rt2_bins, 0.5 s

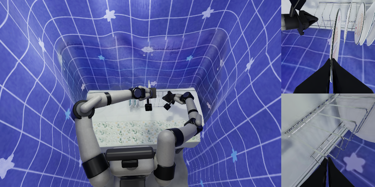R 529 -259 105, 40 58 -71, 33 63 70, 2. L 438 -128 339, 49 -22 -84, 12 98 -19, 3. Camera -124 -36 1270, 52 -3 -85, -6 -100 0

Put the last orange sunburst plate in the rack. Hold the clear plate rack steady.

0 128 128 128 128 128 128 255 135 127 109 128 128 127 255
